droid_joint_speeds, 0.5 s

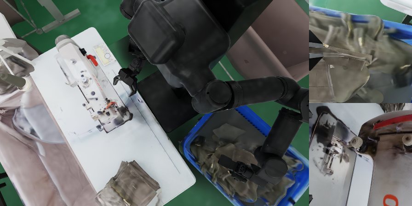R joints 45 -21 23 -135 -2 21 -13, 256 -84 79, 82 29 -50, 34 -94 0, 106. L joints 81 23 61 -114 -24 -7 -62, -28 600 106, 2 10 -99, -88 -48 -7, 9. Camera 219 222 1050, -10 -15 -98, -84 54 0

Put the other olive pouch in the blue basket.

[0.00, 0.00, 0.00, 0.00, 0.00, 0.00, 0.00, 0.00, 0.38, -0.06, -0.58, 0.14, -0.14, -0.01, 0.99, 1.00]
